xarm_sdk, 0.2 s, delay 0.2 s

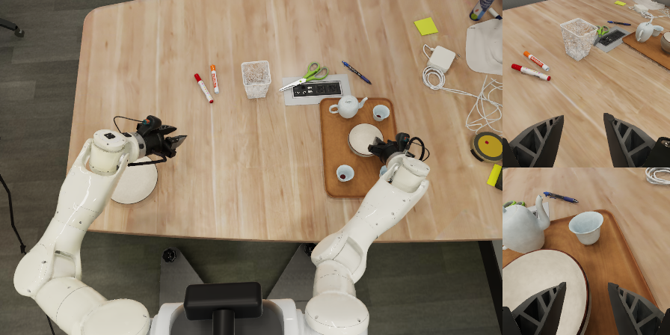R 565 -496 61, 76 -2 -65, -18 -97 -18, 39. L 555 158 193, 49 -60 -63, -70 -70 13, 40. Camera 32 -44 1266, 36 -1 -93, -4 -100 0
right.set_servo_cartesian([564.8, -495.6, 61.4, -164.3, -47.5, -22.2])
right.set_gripper_position(365)
left.set_servo_cartesian([554.8, 158.1, 192.9, 168.7, -50.0, -36.1])
left.set_gripper_position(375)

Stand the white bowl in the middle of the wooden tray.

right.set_servo_cartesian([543.5, -495.7, 114.6, -164.7, -48.1, -21.9])
right.set_gripper_position(374)
left.set_servo_cartesian([554.9, 158.2, 193.1, 168.7, -49.9, -36.1])
left.set_gripper_position(381)
